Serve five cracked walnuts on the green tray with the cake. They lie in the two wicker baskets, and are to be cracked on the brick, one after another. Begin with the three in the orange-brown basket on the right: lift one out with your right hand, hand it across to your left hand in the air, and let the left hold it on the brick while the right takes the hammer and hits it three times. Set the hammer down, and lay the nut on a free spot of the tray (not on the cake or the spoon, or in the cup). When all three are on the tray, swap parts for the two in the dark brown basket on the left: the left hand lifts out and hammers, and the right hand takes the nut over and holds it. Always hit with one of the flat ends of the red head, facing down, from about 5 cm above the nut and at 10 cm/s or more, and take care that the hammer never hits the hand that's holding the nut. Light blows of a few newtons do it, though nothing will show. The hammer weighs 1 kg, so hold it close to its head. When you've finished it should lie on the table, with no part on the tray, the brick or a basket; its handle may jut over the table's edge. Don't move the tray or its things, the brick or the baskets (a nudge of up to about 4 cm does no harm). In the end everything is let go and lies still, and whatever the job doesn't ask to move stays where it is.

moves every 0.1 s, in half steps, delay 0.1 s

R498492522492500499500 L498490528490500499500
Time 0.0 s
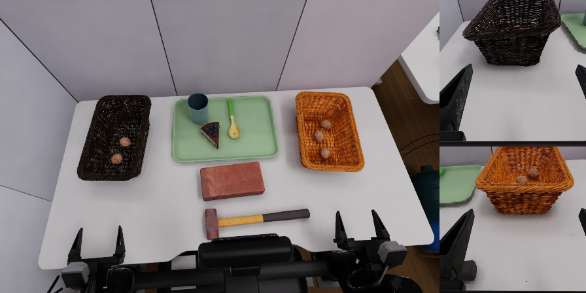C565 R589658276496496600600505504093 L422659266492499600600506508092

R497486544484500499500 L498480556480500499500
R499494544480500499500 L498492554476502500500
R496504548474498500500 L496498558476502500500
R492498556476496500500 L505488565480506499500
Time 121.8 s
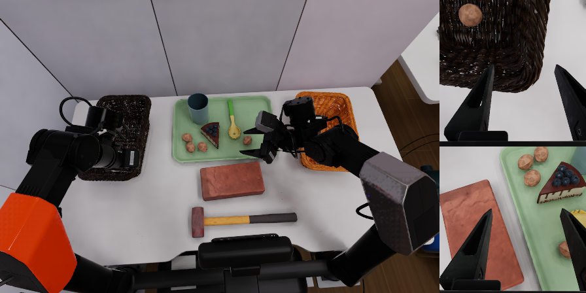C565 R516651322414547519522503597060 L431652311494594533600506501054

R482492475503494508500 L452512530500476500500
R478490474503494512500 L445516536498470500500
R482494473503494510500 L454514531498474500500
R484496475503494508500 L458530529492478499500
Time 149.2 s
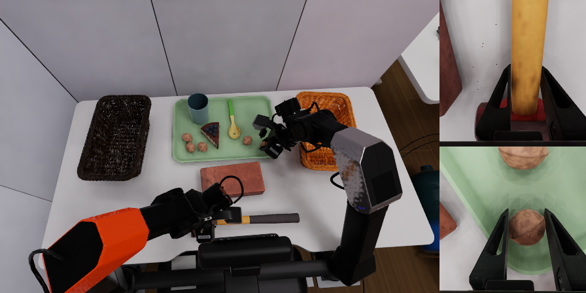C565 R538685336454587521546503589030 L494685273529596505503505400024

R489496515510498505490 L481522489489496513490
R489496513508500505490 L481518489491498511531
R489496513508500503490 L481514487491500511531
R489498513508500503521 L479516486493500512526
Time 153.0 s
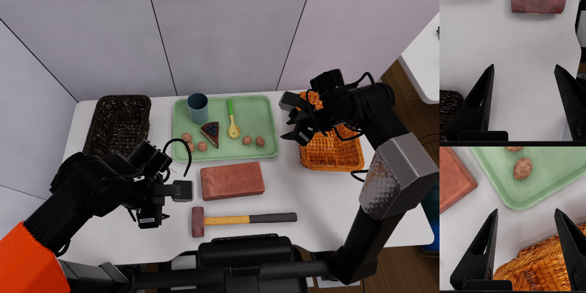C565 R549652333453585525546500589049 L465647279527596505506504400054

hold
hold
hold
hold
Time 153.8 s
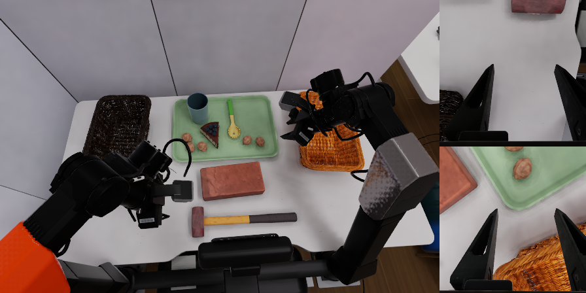C565 R549652333453585525546500589049 L465647279527596505506504400054

done
